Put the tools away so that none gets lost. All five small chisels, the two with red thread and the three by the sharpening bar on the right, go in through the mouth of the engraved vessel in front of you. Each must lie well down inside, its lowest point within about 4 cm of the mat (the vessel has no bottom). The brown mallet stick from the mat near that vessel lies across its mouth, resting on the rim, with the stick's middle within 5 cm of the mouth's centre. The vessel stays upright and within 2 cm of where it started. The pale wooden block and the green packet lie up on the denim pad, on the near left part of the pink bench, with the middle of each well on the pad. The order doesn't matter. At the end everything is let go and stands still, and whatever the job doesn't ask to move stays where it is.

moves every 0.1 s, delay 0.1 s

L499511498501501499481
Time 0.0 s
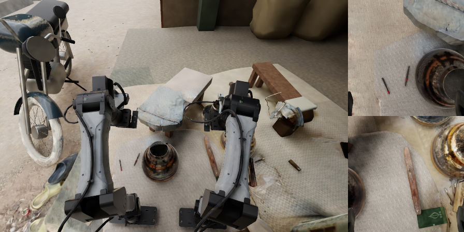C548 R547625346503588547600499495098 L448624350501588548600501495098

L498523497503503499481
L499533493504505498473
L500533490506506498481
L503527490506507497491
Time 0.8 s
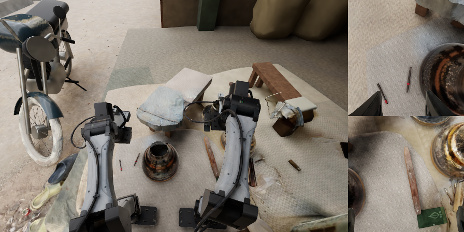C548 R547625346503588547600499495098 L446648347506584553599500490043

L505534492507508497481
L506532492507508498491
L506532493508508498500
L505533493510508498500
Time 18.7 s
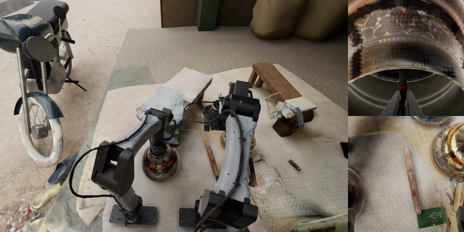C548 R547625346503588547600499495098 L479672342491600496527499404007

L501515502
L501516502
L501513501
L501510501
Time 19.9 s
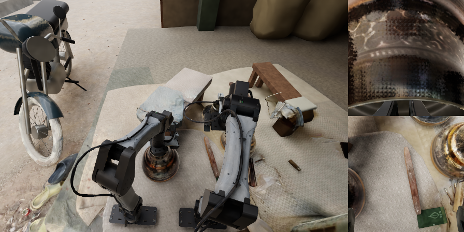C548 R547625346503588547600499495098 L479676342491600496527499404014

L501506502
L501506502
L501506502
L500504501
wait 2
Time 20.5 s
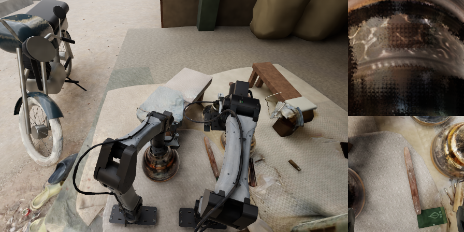C548 R547625346503588547600499495098 L479677342490599495527498404014

hold
L501484503502499497500
L502468505504499494500
L505454507506500491500
L508444510508500488500
L505448508509494488500
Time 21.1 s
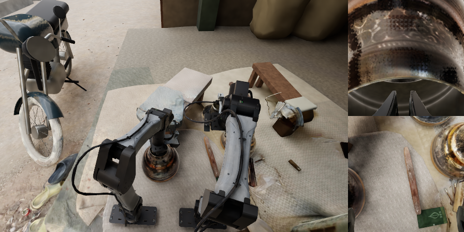C548 R547625346503588547600499495098 L479669342493600495528497404014

L501455506509488488500
L492469502508482490500
L485479499508478491500
L481482498509477492500
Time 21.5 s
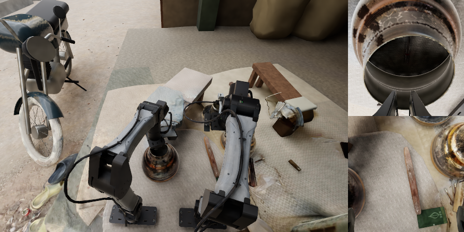C548 R547625346503588547600499495098 L476661343500600501541501409014

L478486494508477492500
L477489495508477492504
L477492495508478493500
L477495495509478493505
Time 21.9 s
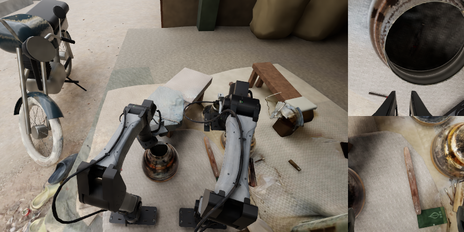C548 R547625346503588547600499495098 L468658342503599510562506422017

L477498495509478493500
L477502494509478493505
L478504494509479493500
L479507493509479493500
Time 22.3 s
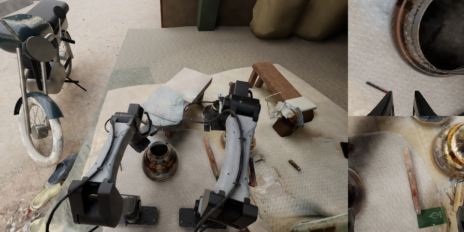C548 R547625346503588547600499495098 L459661341503598520579510440023

L479508494509479493500
L479510493509479494500
L479511494510479494500
L479511494510479494500
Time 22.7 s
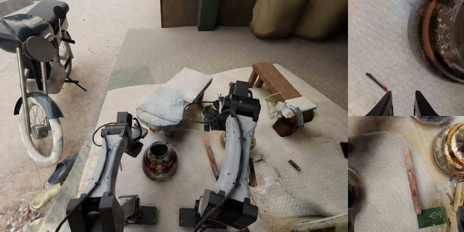C548 R547625346503588547600499495098 L451666339501595530591512460023

L479511494510479494500
L480512494510480494500
L480513494511480494500
L480513494511480494500
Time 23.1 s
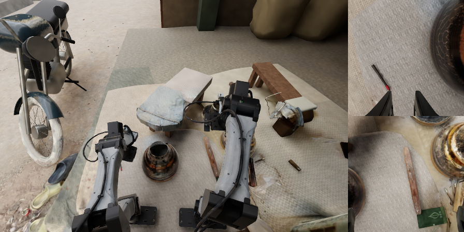C548 R547625346503588547600499495098 L443672338495592540598512484023

L480514494511480494500
L481514495511480494500
L482515495511480494500
L482517495511480494500
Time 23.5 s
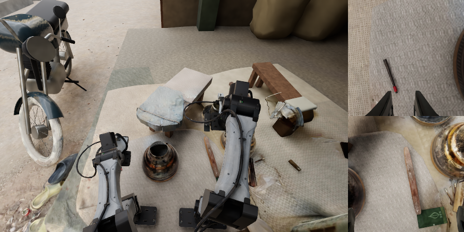C548 R547625346503588547600499495098 L436679336488587548599510508023

L483519495511480494500
L485521495510481494500
L487519495509482495500
L491513496506486496500
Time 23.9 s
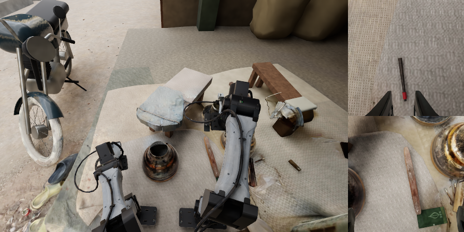C548 R547625346503588547600499495098 L430687335480582553596505529023

L495511497504491497500
L496509499503494498500
L497511498501496499500
L498510498500497499500
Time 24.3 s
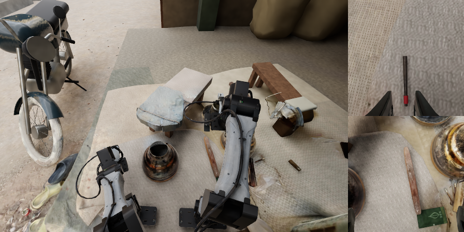C548 R547625346503588547600499495098 L429691335479581554594501535023

L498509498
L498507499
L498507499500498499500
L498505499
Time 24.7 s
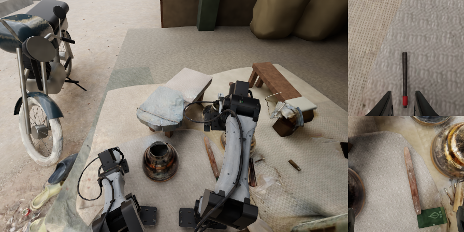C548 R547625346503588547600499495098 L429694335479582554593500536023

L500502500500500500500
L501499501501501500500
L500498502
L500498502
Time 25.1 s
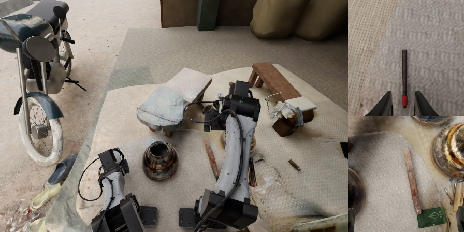C548 R547625346503588547600499495098 L429695334479582553593500537023

L500498501
L499498501
L499498501
L499498501
L499498501
L499498501
L499498501
L499498501
L500498501
L500498501
L500498501
L500498501
L500498501
L500498501
L500498501
L500498501
L500498501
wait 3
L500501500
L500503499
L500509499
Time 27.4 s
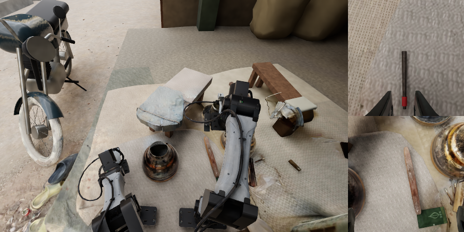C548 R547625346503588547600499495098 L429695335479581554593500536023

L500514498
L501518497
L502520496497500498500
L501516497497500498500
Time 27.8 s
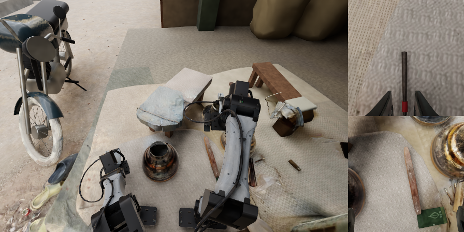C548 R547625346503588547600499495098 L429699335478580555593500536023

L501513497
L503513493496500498500
L506515488494500497500
L504512490495499497482
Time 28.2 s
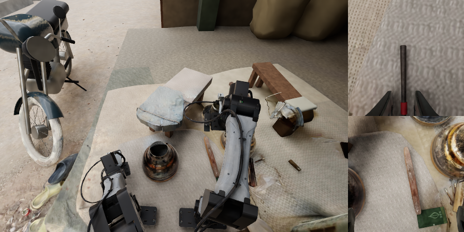C548 R547625346503588547600499495098 L429701335479581554593500536023

L504512490495499497482
L503512490495499498493
L503512490495499498500
L503512490495499498500
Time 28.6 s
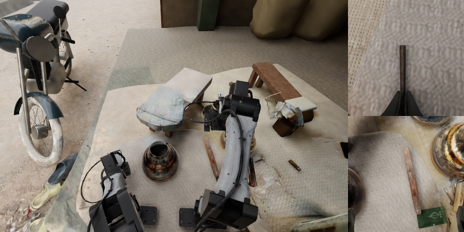C548 R547625346503588547600499495098 L430701335480581555594499535005

L503512489495499498500
L498497497498499500505
L494483505502499503500
L494475506503499503500
L492469508503499503500
L491466510504499503500
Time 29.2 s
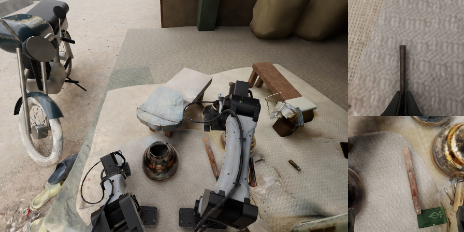C548 R547625346503588547600499495098 L431700333481582554594499535005

L492467509504499503500
L493474508503499503500
L493479508503499503500
L494486506502499502500
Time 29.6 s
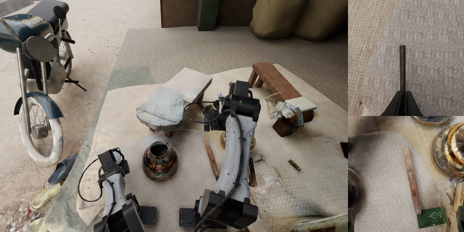C548 R547625346503588547600499495098 L430694334480581555594499535005

L495491504501499502500
L495494503500499501500
L496497502
L497498501499499501500
L497498501
L497498501
L497498501
L497498501
L496498501
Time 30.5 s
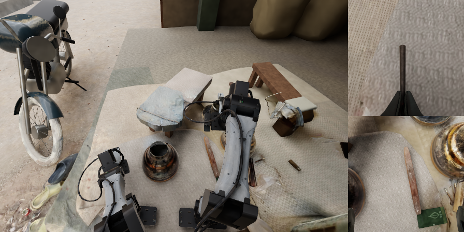C548 R547625346503588547600499495098 L430694334480581555594499535005

L496498501
L497497502
L497496502
L497496502
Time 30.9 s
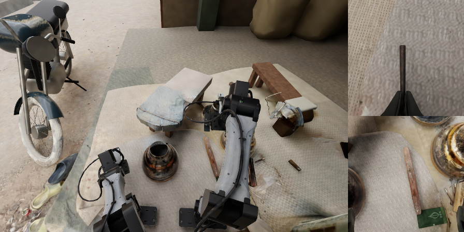C548 R547625346503588547600499495098 L430694334481582554594499535005

L497496502
L497496503
L497496502
L497496503
L497495503
L497495503
L497495503
L497495503
L497495503
L497495503
L498496503
L499498502
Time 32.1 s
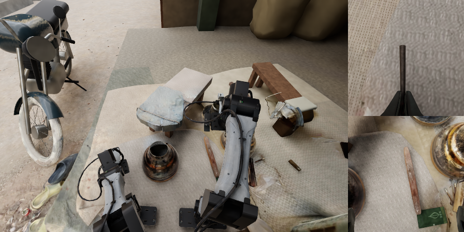C548 R547625346503588547600499495098 L430694334480582554593500536005

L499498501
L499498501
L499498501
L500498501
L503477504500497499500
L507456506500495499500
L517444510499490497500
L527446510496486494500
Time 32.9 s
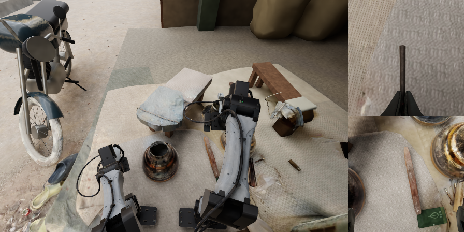C548 R547625346503588547600499495098 L433687334482585550593499536003

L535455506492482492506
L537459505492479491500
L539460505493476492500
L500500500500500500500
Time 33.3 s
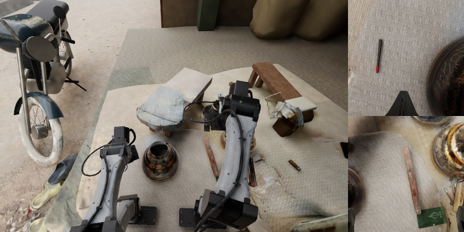C548 R547625346503588547600499495098 L449669336486593534590497544000

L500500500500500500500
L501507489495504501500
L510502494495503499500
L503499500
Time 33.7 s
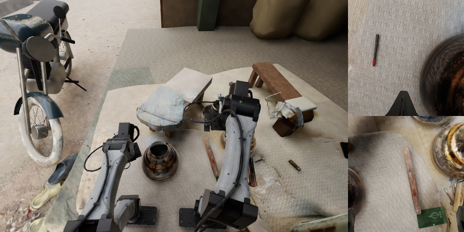C548 R547625346503588547600499495098 L449669336486593535590498543000

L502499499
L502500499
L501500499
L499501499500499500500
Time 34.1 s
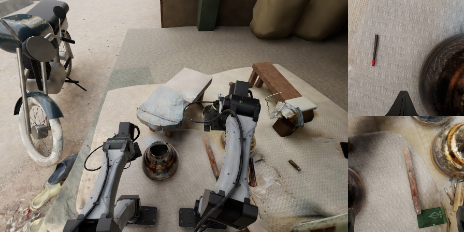C548 R547625346503588547600499495098 L449669336486593534590498544000

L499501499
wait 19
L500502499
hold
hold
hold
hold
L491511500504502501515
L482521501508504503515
